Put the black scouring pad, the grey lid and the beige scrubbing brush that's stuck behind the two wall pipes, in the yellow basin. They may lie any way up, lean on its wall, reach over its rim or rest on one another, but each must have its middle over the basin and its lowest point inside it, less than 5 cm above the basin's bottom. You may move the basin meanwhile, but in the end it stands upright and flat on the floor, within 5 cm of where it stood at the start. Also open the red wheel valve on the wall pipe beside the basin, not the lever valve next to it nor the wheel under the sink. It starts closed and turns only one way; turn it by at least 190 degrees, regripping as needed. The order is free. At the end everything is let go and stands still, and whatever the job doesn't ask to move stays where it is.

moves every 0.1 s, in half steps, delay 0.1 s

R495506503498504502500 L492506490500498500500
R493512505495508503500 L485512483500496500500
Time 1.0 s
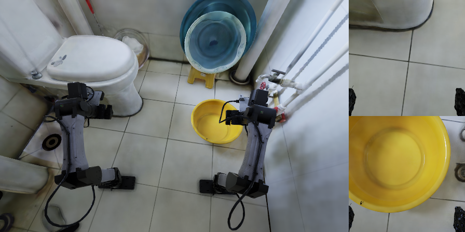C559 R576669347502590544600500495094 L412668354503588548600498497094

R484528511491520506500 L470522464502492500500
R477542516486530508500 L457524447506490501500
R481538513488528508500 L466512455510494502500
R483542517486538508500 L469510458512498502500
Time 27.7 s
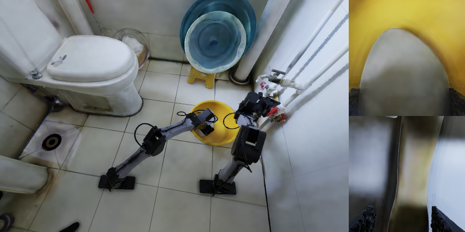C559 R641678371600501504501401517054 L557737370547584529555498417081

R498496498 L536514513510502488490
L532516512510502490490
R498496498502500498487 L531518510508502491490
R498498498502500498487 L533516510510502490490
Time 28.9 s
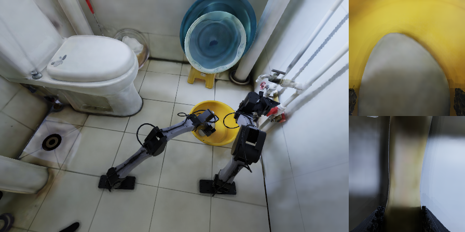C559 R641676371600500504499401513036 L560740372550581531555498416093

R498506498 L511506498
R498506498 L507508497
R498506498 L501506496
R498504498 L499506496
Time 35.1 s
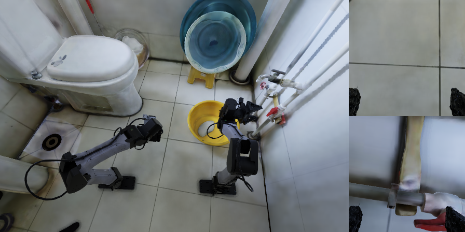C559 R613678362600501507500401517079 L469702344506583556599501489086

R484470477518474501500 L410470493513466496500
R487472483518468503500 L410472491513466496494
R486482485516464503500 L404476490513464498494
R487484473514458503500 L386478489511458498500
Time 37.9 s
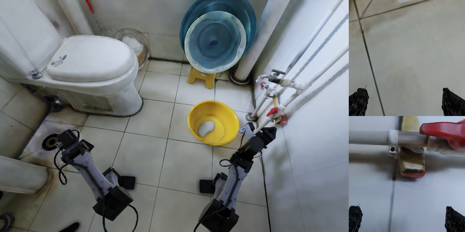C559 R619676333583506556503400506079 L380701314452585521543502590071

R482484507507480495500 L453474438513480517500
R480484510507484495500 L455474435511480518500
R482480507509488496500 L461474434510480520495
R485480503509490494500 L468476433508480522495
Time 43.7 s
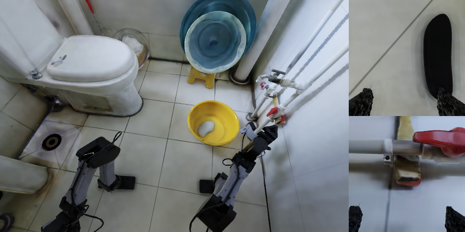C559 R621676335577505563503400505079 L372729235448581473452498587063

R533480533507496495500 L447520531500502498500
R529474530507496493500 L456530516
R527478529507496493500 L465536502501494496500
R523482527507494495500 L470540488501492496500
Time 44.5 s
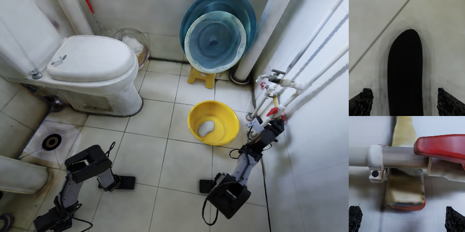C559 R631675343578505562503400504079 L359735239447581476455497589062

R520494524505496497500 L487532494
R520496522505496497500 L491532496
R522494522505496497500 L493530497
R517492517504496499500 L496522499
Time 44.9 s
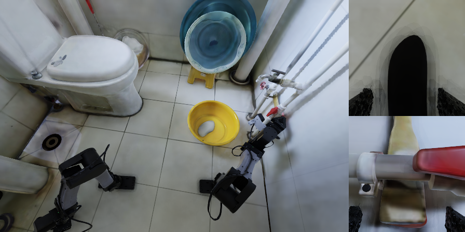C559 R635675347578504562502400504079 L357738237446580475455497589062

R512492514504496499500 L498520502
R504492509502494498500 L501518504499498496483
R503498507 L501518504501498494483
R503502507500496498487 L503518505501498494469
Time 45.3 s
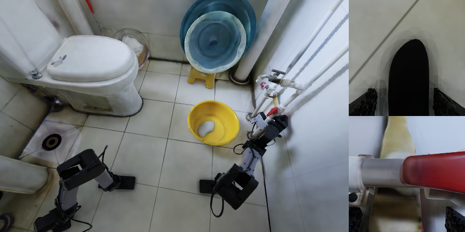C559 R637674348578503562502400503079 L357739237445580474455498589051

R501504506500496500487 L505518505501498494477
R501504506500496500479 L506512503501498496483
R501504506500496500486 L505506505501498496488
R501502506500496498480 L511484508503500496489
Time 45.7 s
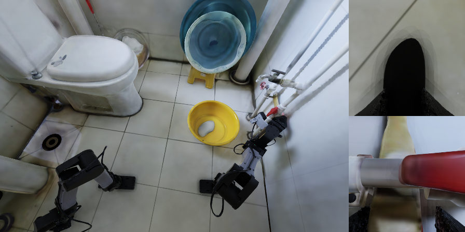C559 R637674348578503563502400503061 L356739237446580474454498589031

R501502504500498498486 L514464511503502496489
R500498502502498498480 L523436519503512496490
R500498500502498498487 L529414522501522496490
R500496500502500498489 L523422520500526498490
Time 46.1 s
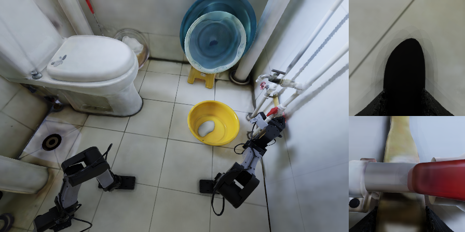C559 R637675349577504564502400503040 L358735238446580474455499589031

R500496500502500498484 L525432529505532497490
R498498500500500500484 L528448538509534494490
R498498500500500500484 L525450539509534496490
L520446536506532499490
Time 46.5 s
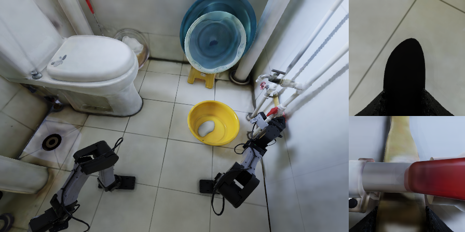C559 R637674349577503564502400503040 L362725239445580478464501593031

L516452534506530501490
L511462530506524501490
L509466526506522501490
L507464526504520503490
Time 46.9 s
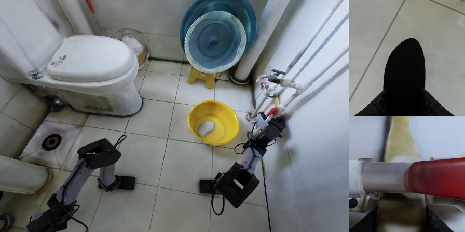C559 R637674349577503564502400503040 L364721241444581484472500596031

L506460521503518505490
L505458519503518505490
L505458519503518505490
L505460519503516505490
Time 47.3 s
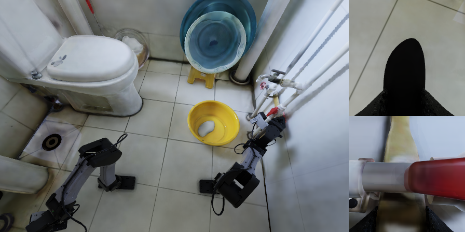C559 R637674349577503564502400503040 L365719242444582487477500597031

L505468519503514505490
L503472519503512505490
L501474516503510505490
L499472514503510507490
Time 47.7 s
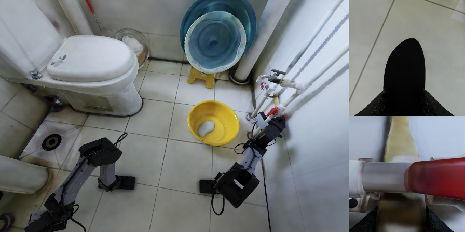C559 R637674349577503564502400503040 L366718243444582489480500598031

L497472514503508507490
L498472512503508507490
L498476510501506506490
L500488508
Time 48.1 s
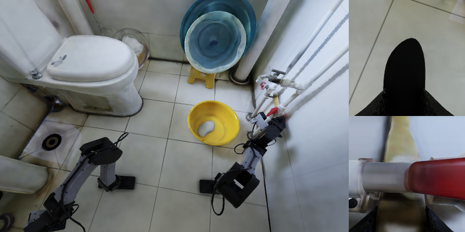C559 R637674349577503564502400503040 L366715243442581490482499598031

L502498509
L501502504
hold
hold
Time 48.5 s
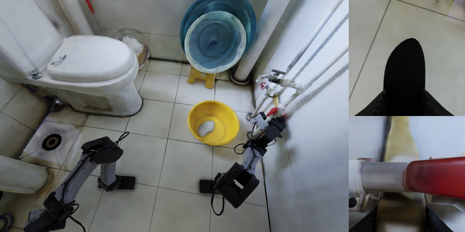C559 R637674349577503564502400503040 L366714244441581492484498599031

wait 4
R500498492 L500496510500504500490
R499498486 L500494522500508500490
R497498471 L501486551500516500490
R497502461 L502482576500524498490
R494512464 L502486578502526498490
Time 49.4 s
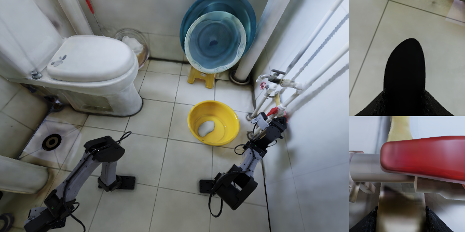C559 R637671347577501564500400501040 L366712247440580493487499599031

R493524460495498505490 L505490584505526497490
R494532456495498507490 L508492587505528495490
R493536450493498507490 L508488599505532495490
R494536464493498507490 L509494573505522495490
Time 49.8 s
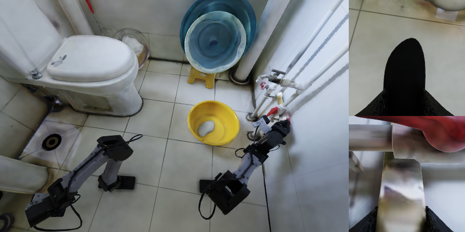C559 R636668341577498564498400499040 L365709258439579500500500600031

R494538464492498509490 L509494571505520493490
R496538458492498509490 L509490573505520495490
R493540448492498509490 L506482589503524494490
R495538462494498509490 L507486558503512496490
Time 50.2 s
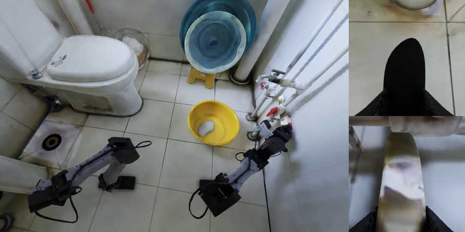C559 R635667333577498564498400499040 L366706272440579512519499598031

R496542465494498509490 L510486555501510494490
R497546461494498511490 L512490555500510492490
R495546448494498511490 L512484576499518494490
R495542462494498511490 L509488549499510494490
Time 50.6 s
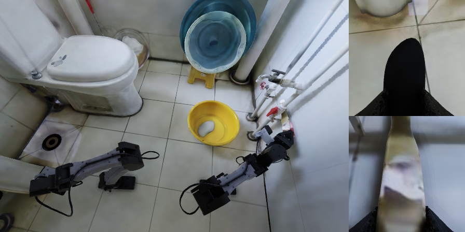C559 R634666325577497564497400499040 L367703285442579521533499594031

R496544465494498511490 L512490545499506494490
R497548463494498513490 L515492550497508493490
R497548453494498513490 L519490571497516495490
R498546465495498513490 L514492545496508497490
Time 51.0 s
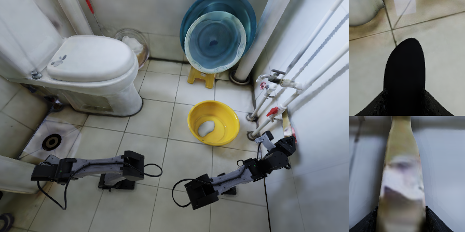C559 R633666319577497564496400499040 L368701294446579528543497590031

R498548467495496513490 L517494540496504497490
R500550465495496513490 L520496544496506499490
R498550457495498513490 L529494564496516499490
R498548467497498514490 L519494542496508501490
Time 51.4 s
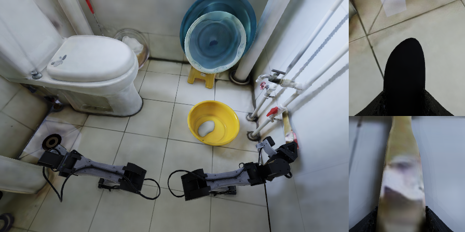C559 R631666311577496564495400500040 L374700307452580537558497582031

R500548467497498516490 L522496537496504501490
R501550464499498516490 L527498540496506501490
R498548457499498516490 L541498554495514503490
R500548465499498516490 L526498537498506502490
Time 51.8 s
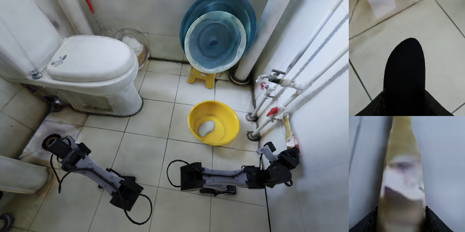C559 R630665305577496564495400501040 L380699317459580543569497572031

R498548469501498518490 L527498529497502504490
R493550470500496522490 L533498531497504504490
R490548466500498524490 L551498544497514506490
R493544474500496522490 L533498529497506504490
